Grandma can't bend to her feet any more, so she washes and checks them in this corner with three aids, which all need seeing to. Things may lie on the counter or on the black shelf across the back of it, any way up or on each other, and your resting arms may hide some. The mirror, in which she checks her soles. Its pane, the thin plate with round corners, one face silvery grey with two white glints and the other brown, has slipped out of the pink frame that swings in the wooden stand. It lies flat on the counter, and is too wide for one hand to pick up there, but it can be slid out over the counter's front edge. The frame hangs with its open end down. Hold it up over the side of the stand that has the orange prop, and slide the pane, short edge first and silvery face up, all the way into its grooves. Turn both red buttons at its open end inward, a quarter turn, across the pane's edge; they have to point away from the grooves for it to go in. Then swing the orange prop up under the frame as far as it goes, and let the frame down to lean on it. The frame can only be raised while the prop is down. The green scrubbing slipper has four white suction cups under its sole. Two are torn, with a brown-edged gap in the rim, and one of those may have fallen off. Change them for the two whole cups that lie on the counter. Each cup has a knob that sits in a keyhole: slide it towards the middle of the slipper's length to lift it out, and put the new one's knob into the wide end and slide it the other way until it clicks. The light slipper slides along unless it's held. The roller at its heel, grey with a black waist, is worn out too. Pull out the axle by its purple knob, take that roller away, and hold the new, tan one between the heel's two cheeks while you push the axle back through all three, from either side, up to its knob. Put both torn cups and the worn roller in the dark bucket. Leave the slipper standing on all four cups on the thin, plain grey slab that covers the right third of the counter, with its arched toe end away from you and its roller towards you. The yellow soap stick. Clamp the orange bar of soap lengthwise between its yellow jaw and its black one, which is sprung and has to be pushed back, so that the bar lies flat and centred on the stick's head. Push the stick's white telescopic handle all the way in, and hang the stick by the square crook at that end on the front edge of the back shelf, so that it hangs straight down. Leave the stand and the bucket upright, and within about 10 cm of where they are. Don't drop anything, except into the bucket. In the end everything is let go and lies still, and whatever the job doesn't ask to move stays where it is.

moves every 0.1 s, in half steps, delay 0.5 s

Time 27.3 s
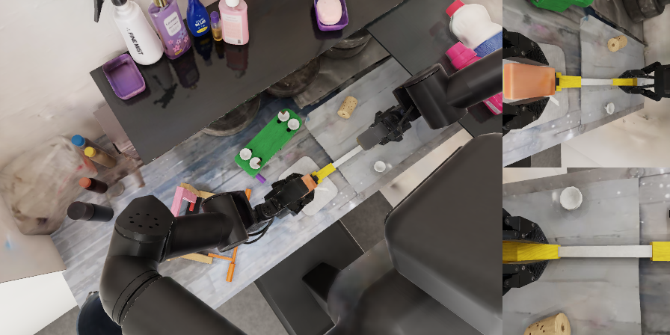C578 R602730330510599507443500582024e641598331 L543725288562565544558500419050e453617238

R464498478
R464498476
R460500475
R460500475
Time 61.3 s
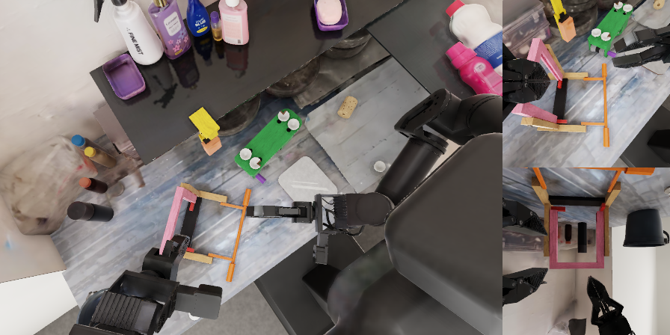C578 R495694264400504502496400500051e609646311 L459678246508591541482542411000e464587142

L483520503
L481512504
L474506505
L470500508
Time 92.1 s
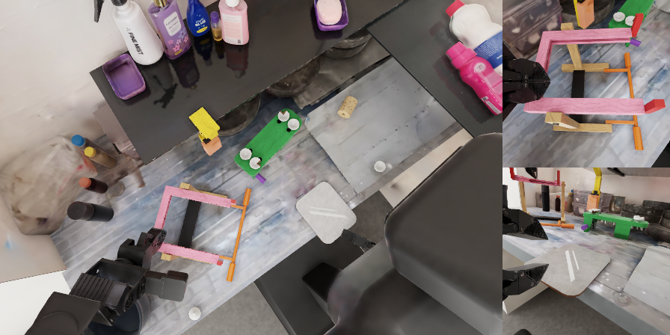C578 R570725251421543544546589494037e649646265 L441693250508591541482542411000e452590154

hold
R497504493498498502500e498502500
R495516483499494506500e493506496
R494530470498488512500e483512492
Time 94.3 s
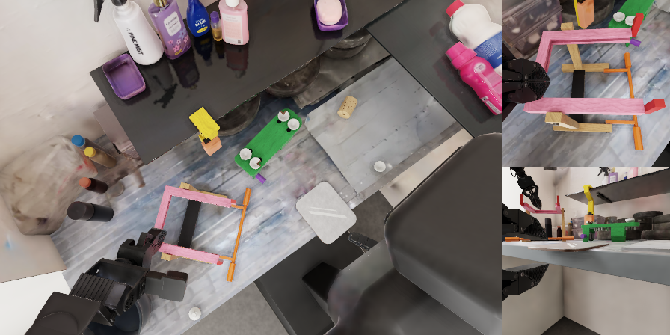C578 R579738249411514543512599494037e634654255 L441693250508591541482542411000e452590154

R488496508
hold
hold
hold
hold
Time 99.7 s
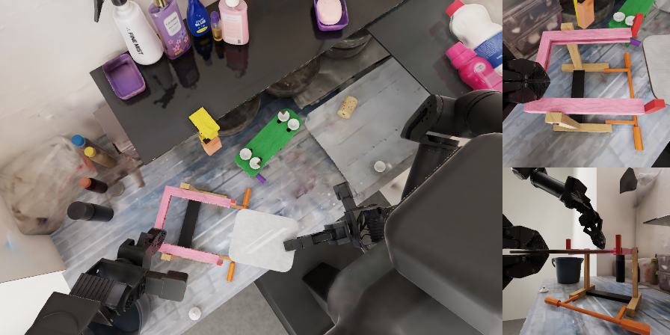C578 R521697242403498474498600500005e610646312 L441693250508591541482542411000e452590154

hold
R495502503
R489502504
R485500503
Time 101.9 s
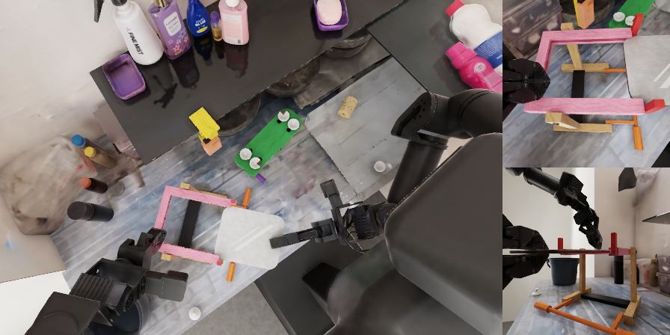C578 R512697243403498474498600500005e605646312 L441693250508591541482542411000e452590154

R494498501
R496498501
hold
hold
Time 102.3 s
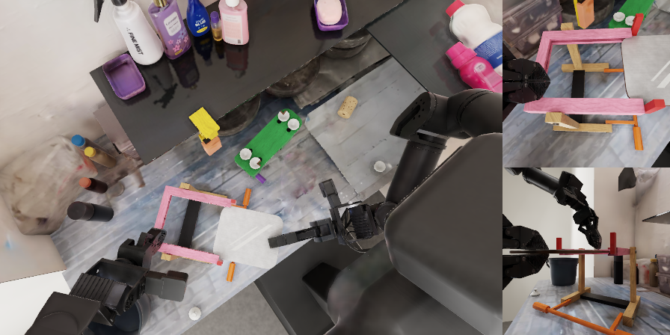C578 R511697243403498474498600500005e605646312 L441693250508591541482542411000e452590154

hold
R487498501
R477498503
R470498506
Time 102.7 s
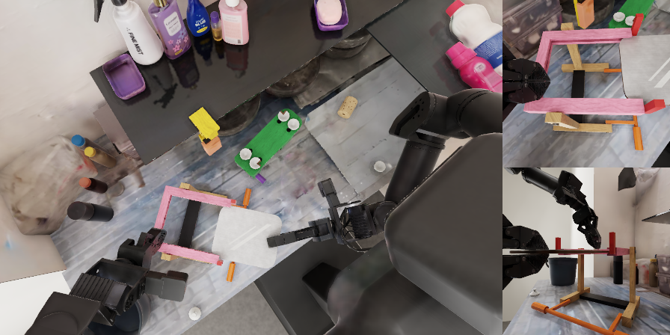C578 R510697244403498474498600500005e604645312 L441693250508591541482542411000e452590154

R470500506
R476500505
R478498506
R474500505
R470498506
R470498508
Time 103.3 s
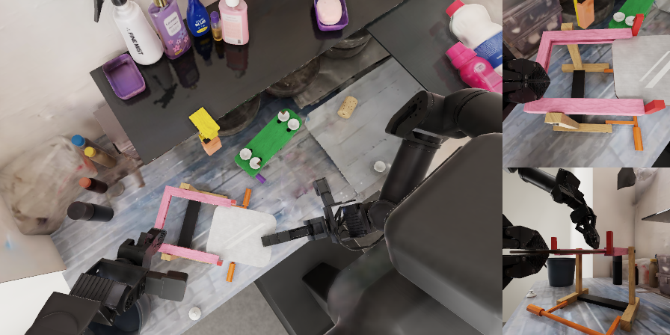C578 R506697244403498474498600500005e602645312 L441693250508591541482542411000e452590154

R478498506
R476498505
R473500504
R468498508
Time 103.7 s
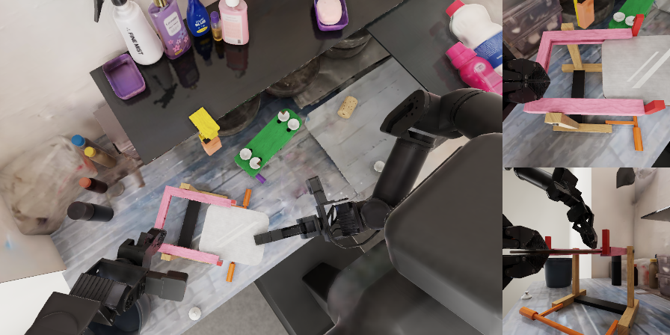C578 R501696245403498474498600500005e599645312 L441693250508591541482542411000e452590154

R470498508
R478498506
R478498506e499504494
R474500507e498506491
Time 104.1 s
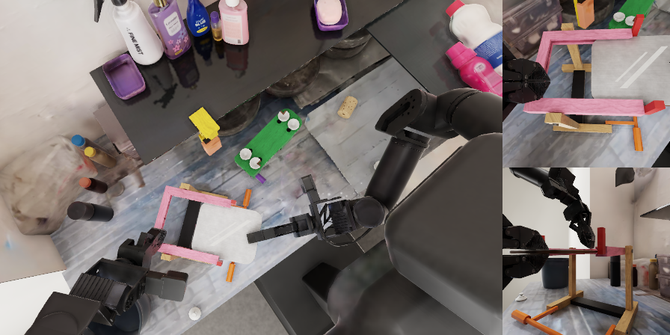C578 R496696246403499474499600500005e597645312 L441693250508591541482542411000e452590154

R472500508
R470500506
R476500505
R478498506
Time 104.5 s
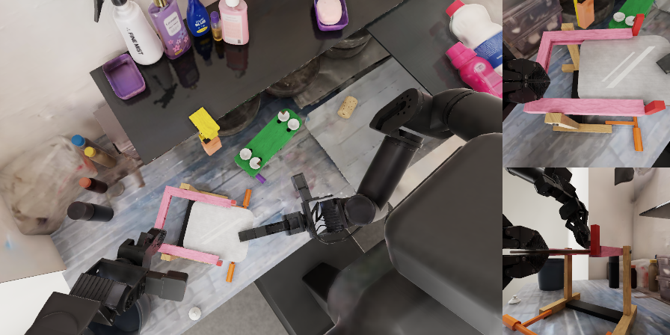C578 R491696247403498474498600500005e594645312 L441693250508591541482542411000e452590154

R480500506
R478498506
R480498506e502506492
R483498505e504508491
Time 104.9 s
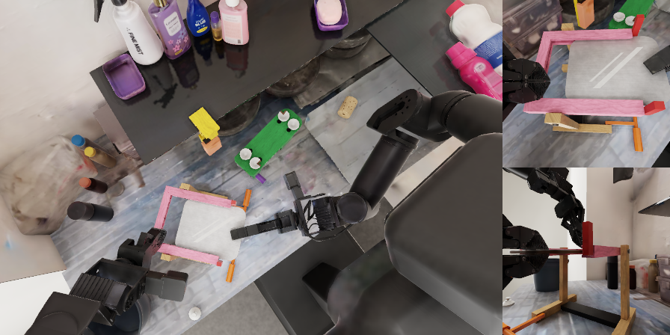C578 R486696248403498474498600500005e593645311 L441693250508591541482542411000e452590154

R485500505498502500495
R487500503
R489500504
R491500502
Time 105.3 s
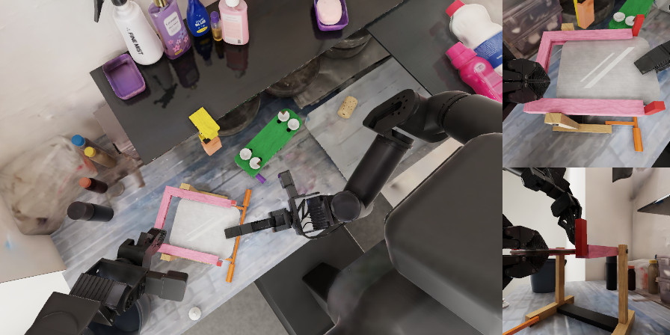C578 R482696249404498474498600500005e591645311 L441693250508591541482542411000e452590154

R491500502
R489500504
R489500504e506506493
R491500504e508508491
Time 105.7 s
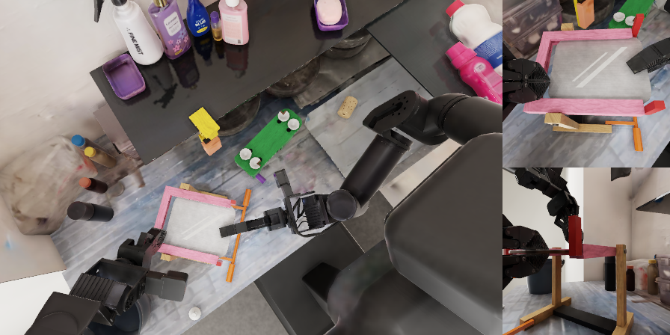C578 R479696250403499474499600499005e591646310 L441693250508591541482542411000e452590154

R495500503
R495500503
R493500503
R493500503
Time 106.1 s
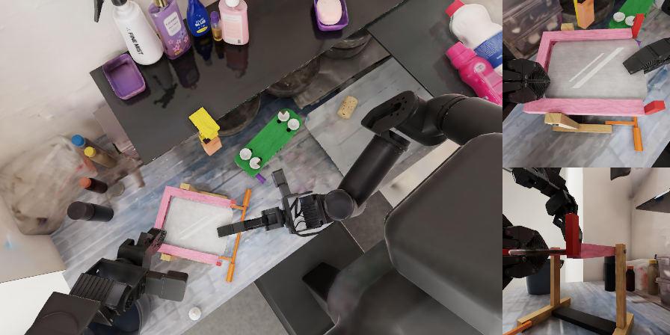C578 R477696250403499474499600499005e590646309 L441693250508591541482542411000e452590154

R496500501
R495500503e508506493
R493500503e508508491
R495500503
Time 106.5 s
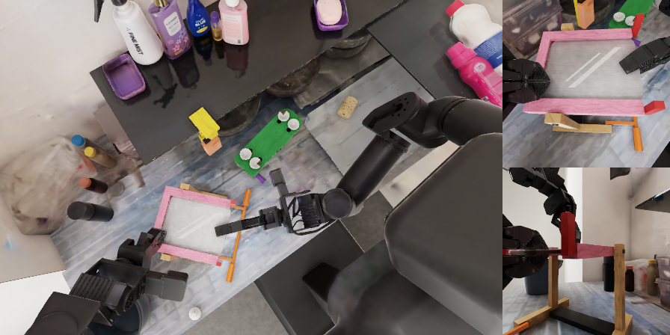C578 R476696250403499474499600499005e591647309 L441693250508591541482542411000e452590154

R495500503
R495500503
R495500503
R493500503
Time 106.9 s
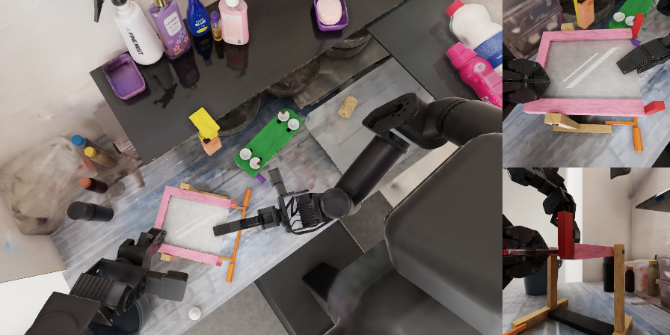C578 R475696250403499474499600500005e591647308 L441693250508591541482542411000e452590154

R493500503
R495500503e506506493
Re508506493
hold
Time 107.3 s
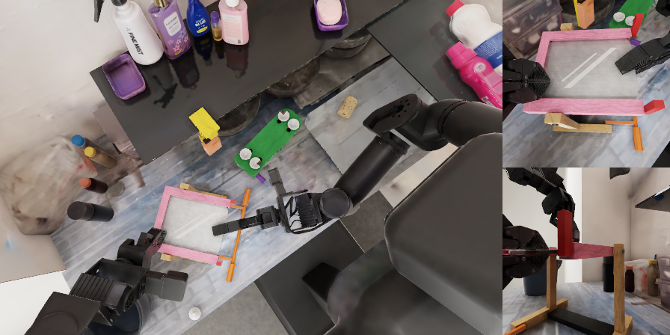C578 R474696251403498474499600499005e591647308 L441693250508591541482542411000e452590154

hold
hold
hold
R500500502502502500522
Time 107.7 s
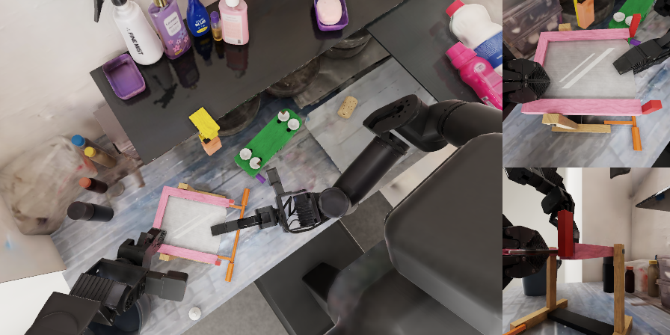C578 R473696251403498474499600499005e591648307 L441693250508591541482542411000e452590154

R500500502502502500522
R500500500500500500519
R503502496498500500508
R502504498
R502506498
R502506498
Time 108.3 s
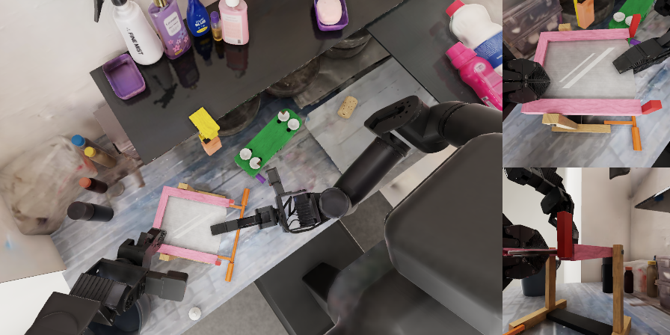C578 R473696251403498475498600500013e592648307 L441693250508591541482542411000e452590154

R503506496
R514506501
R524504503
R530506504
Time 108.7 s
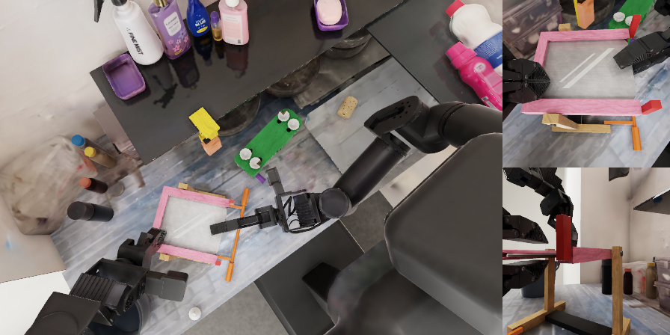C578 R473695251403497475497600500026e592648307 L441693250508591541482542411000e452590154

R526506503
R524506503
R524504503
R524504503
R520504502
R518506502
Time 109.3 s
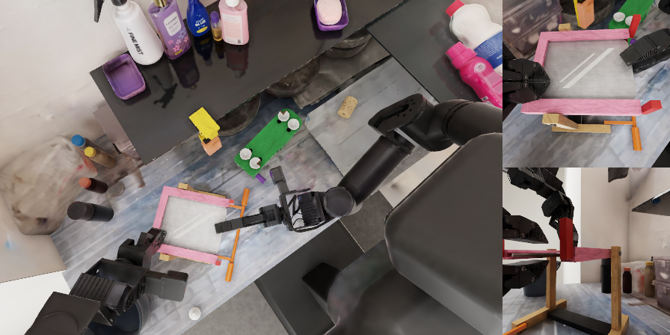C578 R476695252403497475497600499026e594648308 L441693250508591541482542411000e452590154

R516506501
R514506501
R512502500500500498474
R512500500500500498474
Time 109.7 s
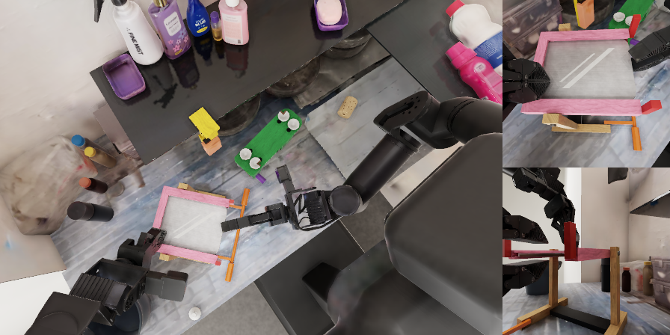C578 R480695253403497475497600499026e597647309 L441693250508591541482542411000e452590154

R512500500500500498482
R510500502
R510500502
R510500502
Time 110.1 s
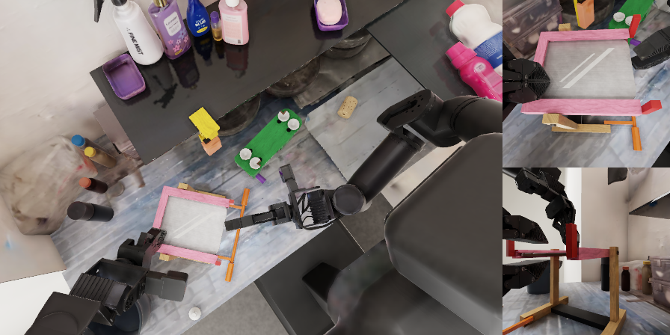C578 R483695254403497475498600499022e599647310 L441693250508591541482542411000e452590154

R508502502
R508502502
R508502502
R508502500
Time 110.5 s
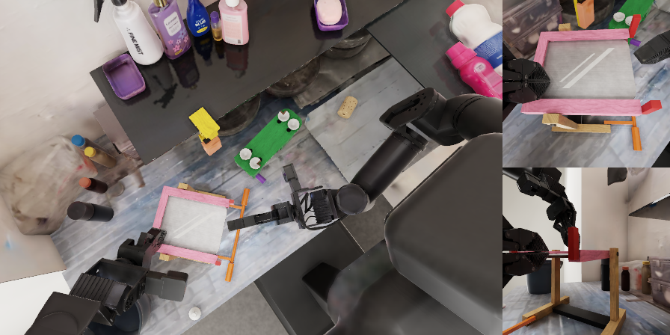C578 R484695254403498475498600499000e600647311 L441693250508591541482542411000e452590154

R506502499
R506502501
R508502502
R508502502
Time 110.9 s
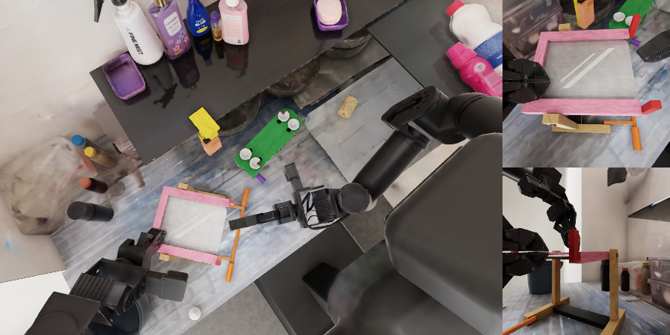C578 R485694254403498475498600499000e601646311 L441693250508591541482542411000e452590154

R508502500
R506502501
R506502501
R506502501
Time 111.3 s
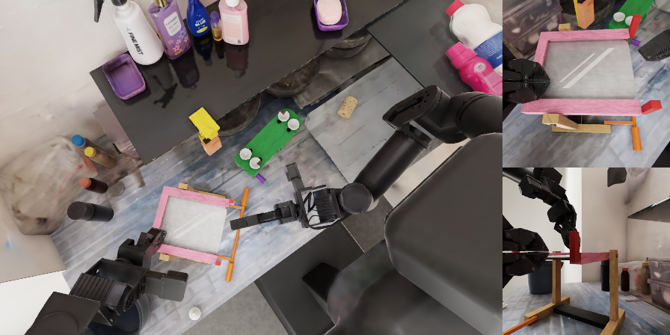C578 R486694255403498475498600499000e602646312 L441693250508591541482542411000e452590154

R504502499
R504504499
R502504500
R502504500
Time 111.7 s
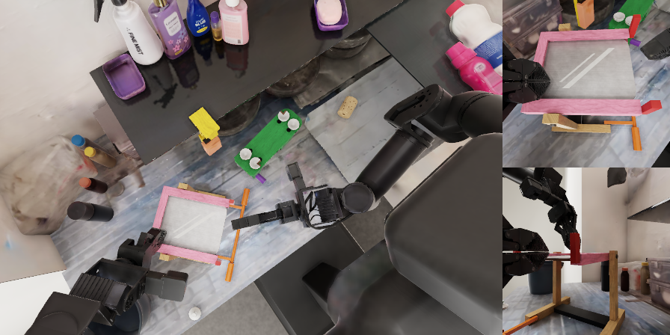C578 R487693255403498475498600499000e603646312 L441693250508591541482542411000e452590154

R502504500
R502504498
R502504498
R502504500
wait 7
R501500496502498500500e500500500
R500496488504496501500e500500500
R499494473506492501500e498502498
R500490459508486502500e496502497
R501488445512482502500e497504495
R501486439516482503500e495506493
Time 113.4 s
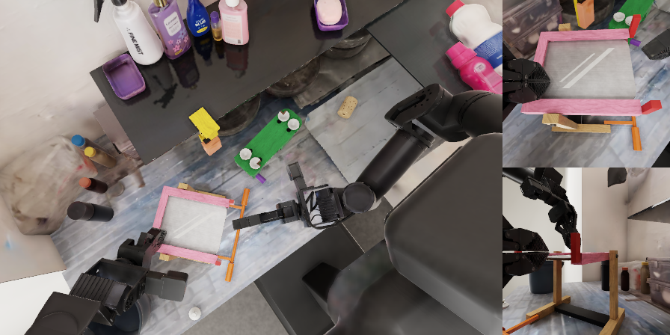C578 R487693255403498475498600500000e603645312 L441693250508591541482542411000e452590154

R502486431520480504500e494508491
R505488426523478505500e494508491
R509492426527480506500e494508489
R511494427529480508500e494508489
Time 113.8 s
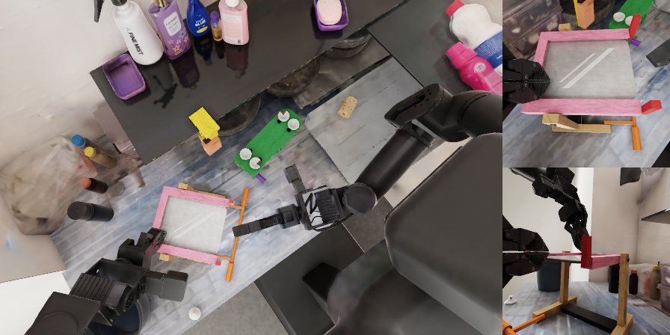C578 R488693249405500468498600506000e603646312 L441693250508591541482542411000e452590154

R513498429533480509500e494508489
R509504438539482508500e494508489
R507508446541486509500e494508489
R505506456542488513500e492508488
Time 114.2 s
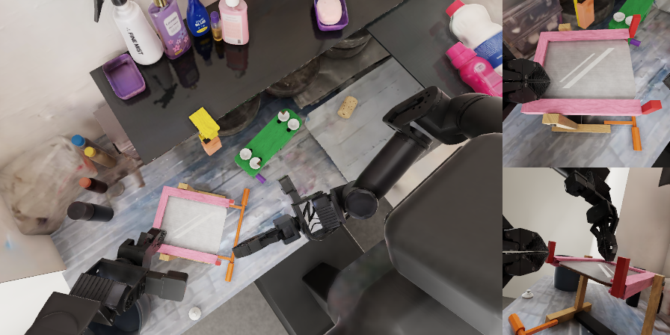C578 R489691235411504454493597522000e602646311 L441693250508591541482542411000e452590154

R503508464544492515500e492508488
R497508477546496516500e494508489
R491504484545498518500e495508487
R484496497543502519500e494508489
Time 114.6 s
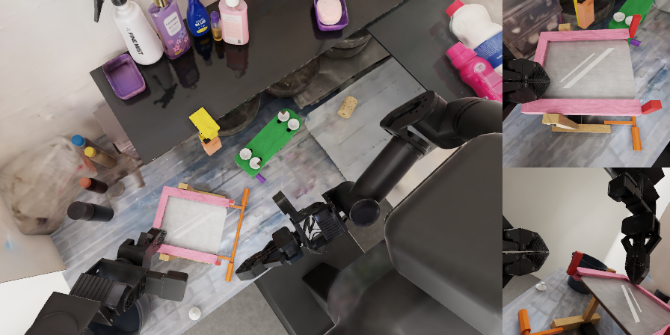C578 R492693222418513445483587546000e601648309 L441693250508591541482542411000e452590154

R481492504543506521500e494506489
R480486510540508523500e494506489
R479482514536510524500e494506489
R478476518532512523500e494506489
